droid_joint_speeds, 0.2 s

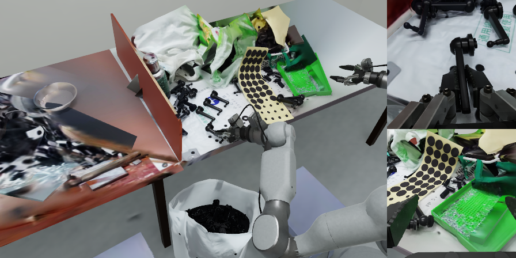R joints -76 51 54 118 44 -34 -13, 546 -346 156, 94 23 -25, 23 -97 -3, 100. L joints 22 -56 21 -100 -81 22 -70, 662 211 30, 81 22 -55, 26 -97 0, 10. Camera 17 812 972, 55 -42 -72, -60 -80 0

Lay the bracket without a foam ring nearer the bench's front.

[0.00, 0.00, 0.00, 0.00, 0.00, 0.00, 0.00, 0.00, 0.01, -0.01, 0.02, 0.03, 0.03, -0.03, 0.02, 1.00]
